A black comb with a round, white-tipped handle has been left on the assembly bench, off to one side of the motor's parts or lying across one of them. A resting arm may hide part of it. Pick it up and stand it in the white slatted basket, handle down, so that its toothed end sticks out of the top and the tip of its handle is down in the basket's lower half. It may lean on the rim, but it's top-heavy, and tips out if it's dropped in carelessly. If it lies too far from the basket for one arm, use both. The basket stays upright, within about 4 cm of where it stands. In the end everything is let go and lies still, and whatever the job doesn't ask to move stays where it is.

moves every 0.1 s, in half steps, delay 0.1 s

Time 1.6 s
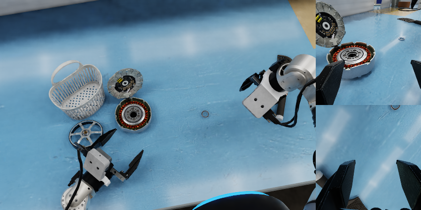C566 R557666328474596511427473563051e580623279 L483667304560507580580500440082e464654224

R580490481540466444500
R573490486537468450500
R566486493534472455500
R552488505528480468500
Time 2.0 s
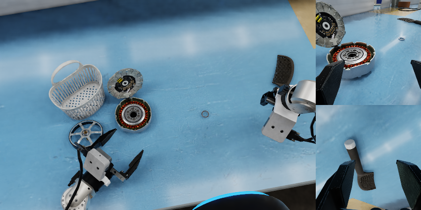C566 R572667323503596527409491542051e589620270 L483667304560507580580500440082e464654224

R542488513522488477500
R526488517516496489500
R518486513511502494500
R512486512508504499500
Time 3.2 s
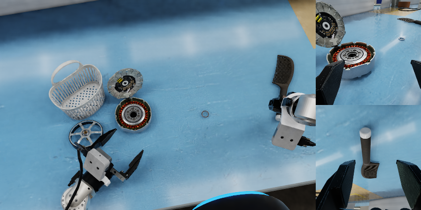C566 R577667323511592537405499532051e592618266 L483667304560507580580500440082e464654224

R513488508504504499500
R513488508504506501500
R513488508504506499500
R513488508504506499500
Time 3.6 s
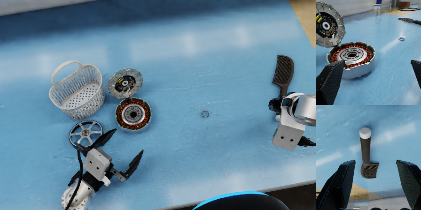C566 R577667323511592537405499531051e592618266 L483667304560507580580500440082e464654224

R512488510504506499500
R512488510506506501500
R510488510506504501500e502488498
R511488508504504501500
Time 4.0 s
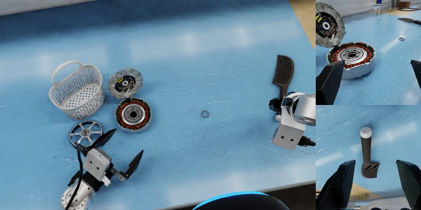C566 R577667323512592537405499532051e592618266 L483667304560507580580500440082e464654224

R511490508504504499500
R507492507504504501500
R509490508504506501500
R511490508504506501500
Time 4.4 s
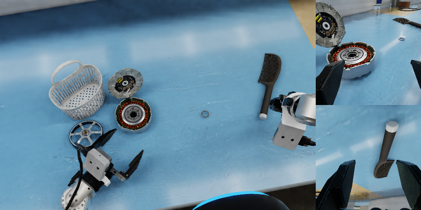C566 R577667323512592538405499531051e592617266 L483667304560507580580500440082e464654224

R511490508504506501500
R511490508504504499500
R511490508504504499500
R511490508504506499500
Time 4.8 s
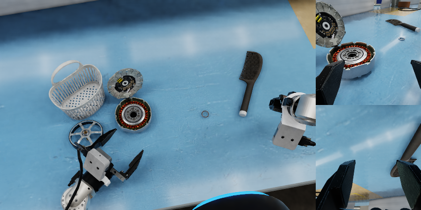C566 R577667323511592537405499531051e592617266 L483667304560507580580500440082e464654224

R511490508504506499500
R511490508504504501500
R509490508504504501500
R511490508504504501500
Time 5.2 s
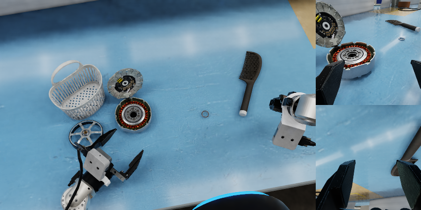C566 R577667323512592537405499532051e592617266 L483667304560507580580500440082e464654224

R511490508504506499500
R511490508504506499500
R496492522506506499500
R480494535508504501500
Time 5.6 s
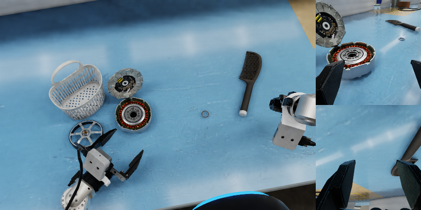C566 R576667323512592537405499532051e592618267 L483667304560507580580500440082e464654224

R456510555514508502500
R444526566518510501500
R445550572518512499500
R463566577519512497500
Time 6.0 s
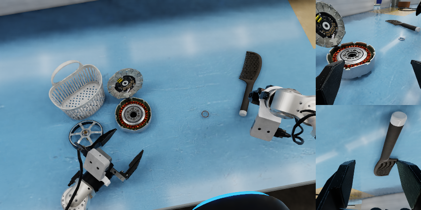C566 R564671331508590543405494531051e586625273 L483667304560507580580500440082e464654224

R489560563513510496500
R512546549509508495500
R523526532505508495500
R518516523505506497500
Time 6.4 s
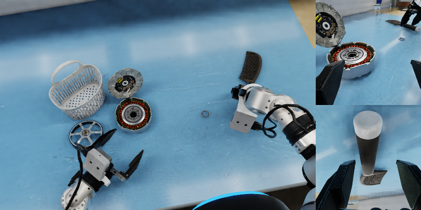C566 R559683340510588547406493533051e577631279 L483667304560507580580500440082e464654224

R515502517504506499500
R512498512
R509498508502504500460
R507496505502502498460
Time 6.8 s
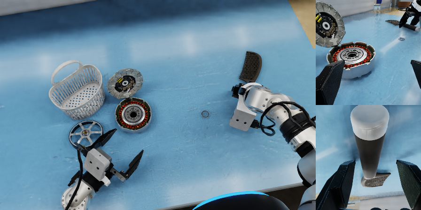C566 R561684342511587548406493535043e575632280 L483667304560507580580500440082e464654224

R503496505502502500464
R503496505502502500482
R505496505502502500482
R505496505502502500482
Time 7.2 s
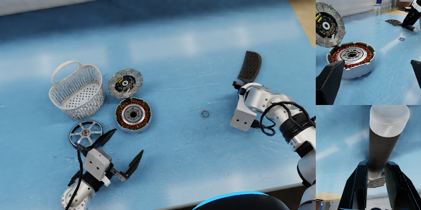C566 R561684342512587548406494535019e575632280 L483667304560507580580500440082e464654224

R505496505
R505496505
R505496505
R505496505
R505496505
R505496505
R503496505
R502496502
R502496502
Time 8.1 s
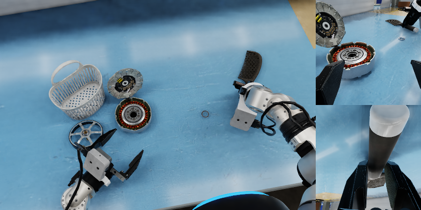C566 R561684342512587548407493535019e575632280 L483667304560507580580500440082e464654224

R502496502
R502496502
R502496502
R502496502
R502496502
R502496502
hold
R496478497497500508490 L500492498502502502500
R493460493494498513490 L499486496503504505500
R482434473485496530490 L498476487507508509500
R471418456477494541490 L497472479508508512500
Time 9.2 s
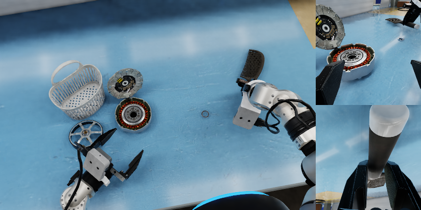C566 R562680341509589545407491536019e577629279 L483666303561507579579502439082e463654223

R456410438469492553490 L499464471512512514500
R446412426465488563490 L500460465515514517500
R439418421464488569490 L500454464519516519500
R437424418462490571490 L500450462521518522500
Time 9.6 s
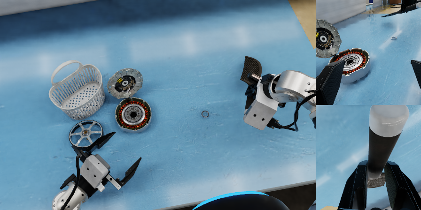C566 R556666331481594528412471537018e583624277 L483661298566509575573513433082e460652220

R432432421461490573490 L499448469522520524500
R433434428461490573490 L498448475522522524500
R430436435461490573490 L496448487522522524500
R433436442460492570490 L495450495524522524500
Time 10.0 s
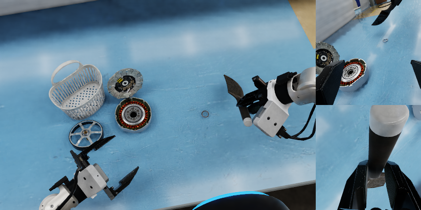C566 R545655317443582504427447543018e586622274 L483653292574511566560532427082e456648218

R431438450458492570490 L494450509524520524500
R427442453458492570490 L493450519522520524500
R424440461458494570490e491518505 L491452529520518524500
R425440465458494568490e487520506 L488456533517516521500
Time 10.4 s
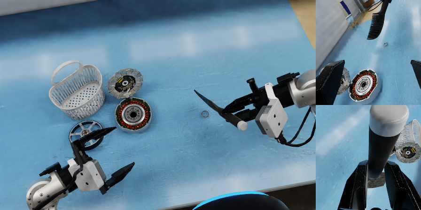C566 R532645308416551484449433555018e585626273 L483644294581515557543552426082e450645224

R418436470458492568490 L488460533513514518500
R415430475458492568490 L488464533511512516500
R421430476461494560490 L490470525508510512500
R427432475465496553490 L490472521507508509500
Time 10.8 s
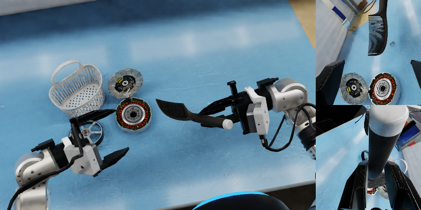C566 R517634302404510472473433569018e581631275 L482637300584520550528563428082e447642234

R445446476473496538490 L492476511505506505500
R461458477481498527490 L493478507504504503500
R482476487489500514490 L493486503
R491488492493500507490 L493488503
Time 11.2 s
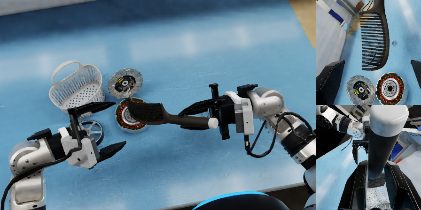C566 R507625298405485471486438577018e578634275 L482634301585522547522566428082e446640238

R496496499 L495492503
L495492503
L495492503
L493492503
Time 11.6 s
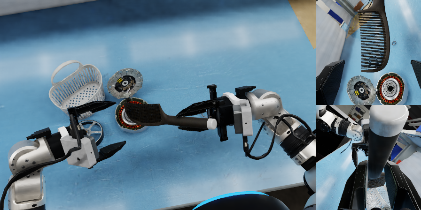C566 R507624297406484471486439578018e578635275 L482634301586522547522566428082e445640239

L493492503
L493492503
L495490503
L495490503
L495492503
L495494503
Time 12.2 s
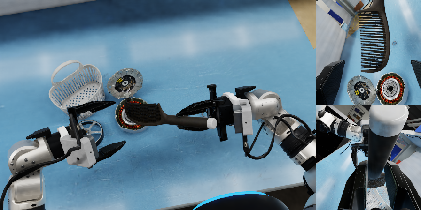C566 R507624298406483471487440579018e578635275 L482634302586522547522566428082e445640239

L495494503
L496494501
L496494501
L496492501
L496492501
L496494501
L496494501
L496494501
L496494501
L496494501
L498494502
L498496502
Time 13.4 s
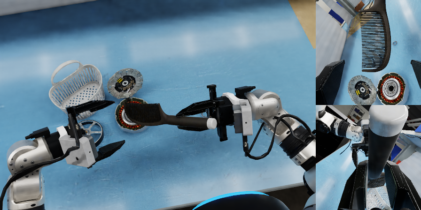C566 R507624298406483471487440579018e578635275 L481634302586522547522566429082e445640239

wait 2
L511502508
L524506514
L549516525
L564524529498500500500
